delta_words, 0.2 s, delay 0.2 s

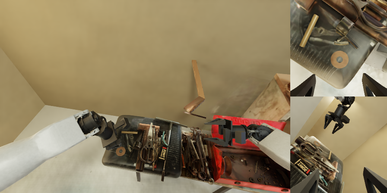R 267 553 319, -100 5 4, 0 -67 74, 63. L -135 638 323, 32 94 14, 39 1 -92, 65. Base. Camera 862, 0 72 69, 100 0 0

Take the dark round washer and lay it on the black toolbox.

done
